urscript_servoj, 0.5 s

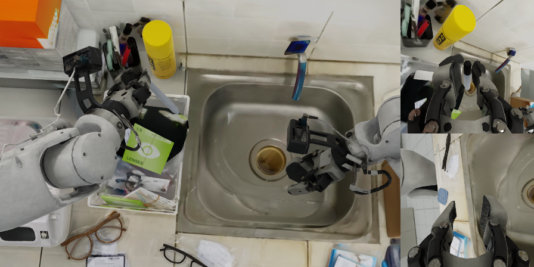R joints -3 -35 -6 -78 33 -52 75, 377 -191 140, -32 70 -64, 80 -15 -57, 38. L joints -19 -44 24 -108 -69 31 20, 561 112 248, 77 -30 -56, 8 -82 56, 12. Camera 235 -3 1118, 24 0 -97, 1 -100 0
servoj([-0.0554, -0.6119, -0.0984, -1.3574, 0.5683, -0.9120, 1.3029]) # right
rq_move(175) # right
servoj([-0.3260, -0.7764, 0.4110, -1.8845, -1.1961, 0.5475, 0.3492]) # left
rq_move(229) # left

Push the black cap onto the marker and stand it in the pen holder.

rq_move(173) # right
servoj([-0.3386, -0.8604, 0.4491, -1.6871, -1.0164, 0.5852, 0.2546]) # left
rq_move(255) # left
